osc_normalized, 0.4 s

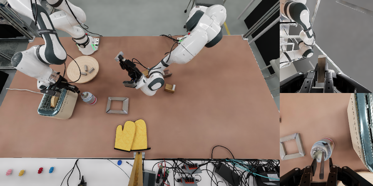R 539 -439 196, 6 22 -97, -27 -94 -23, 34. L 410 -94 406, -34 -58 74, 38 64 67, 17. Camera 828 28 931, -35 -1 -94, 0 100 -1

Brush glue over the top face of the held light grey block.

[0.001, 0.000, 0.003, -0.002, 0.001, -0.010, 0.46, 0.000, 0.000, 0.000, 0.000, 0.000, 0.000, 0.99]
